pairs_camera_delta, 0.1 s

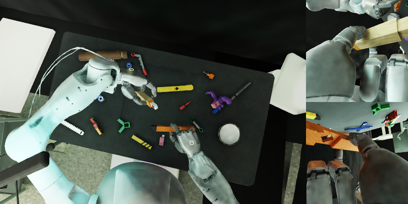R 88 130 1135, -49 -39 78, -14 92 37, 23, tips -47 -81 197, -46 -112 198, -27 -79 96, -7 -82 91, 12 -87 82. L -19 -1 925, 38 76 53, 71 -60 36, 15, tips -46 84 191, -49 112 194, -26 78 96, -7 82 92, 11 86 82. Camera 1287, 0 -4 -100

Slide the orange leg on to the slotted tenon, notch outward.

R: position x=-8 y=+0 z=-12 rotation rx=+3.0 ry=-0.5 rz=-3.5 grip=-23 | L: position x=-5 y=+3 z=+2 rotation rx=-0.2 ry=-1.0 rz=+1.5 grip=-15 thumb thumb_x=+0 thumb_y=+0 thumb_z=+0 index index_x=+0 index_y=+0 index_z=+0
